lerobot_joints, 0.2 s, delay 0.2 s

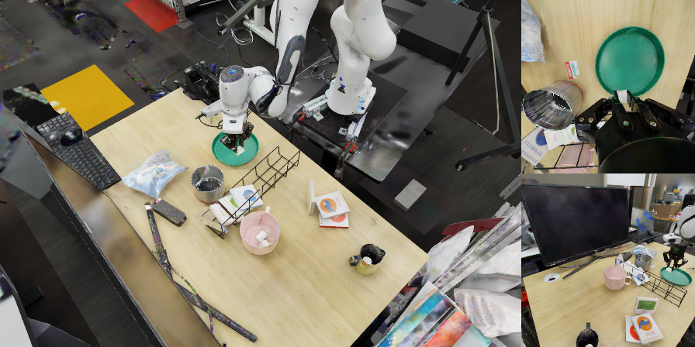R joints -12 17 -6 -138 6 156 -105, 472 -160 82, 0 0 -100, -99 16 0, 24. Camera 1074 466 1150, -44 -37 -82, -65 76 0
{"j1.pos": -12.3, "j2.pos": 17.5, "j3.pos": -5.7, "j4.pos": -137.6, "j5.pos": 6.2, "j6.pos": 156.0, "j7.pos": -105.3, "grip.pos": 28}

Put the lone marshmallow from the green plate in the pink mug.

{"j1.pos": -11.7, "j2.pos": 16.2, "j3.pos": -6.2, "j4.pos": -138.4, "j5.pos": 5.4, "j6.pos": 155.2, "j7.pos": -104.0, "grip.pos": 28}
